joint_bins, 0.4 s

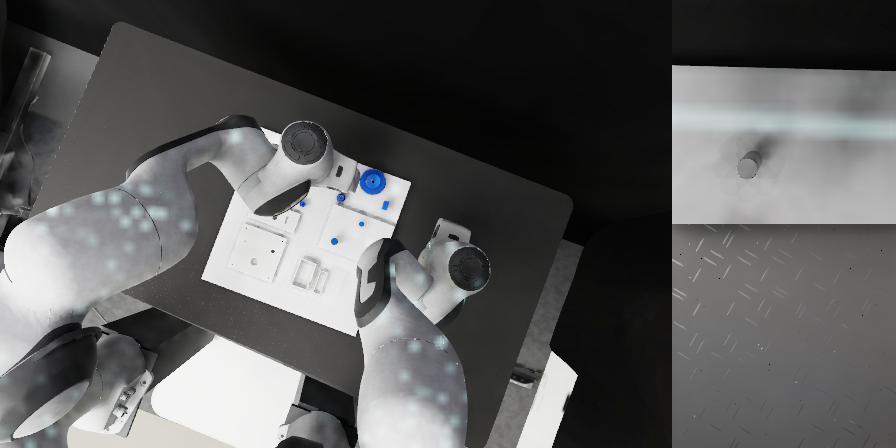R joints 8 27 -16 -137 21 160 -70, 473 -340 26, -3 0 -100, 100 -2 -3, 77. L joints -19 39 -8 -106 10 145 11, 572 -31 53, 1 1 -100, 3 -100 -1, 26. Camera 448 -132 910, 4 2 -100, 35 -94 0

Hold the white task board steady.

129 128 127 127 127 129 129 255 129 135 130 128 129 135 131 97
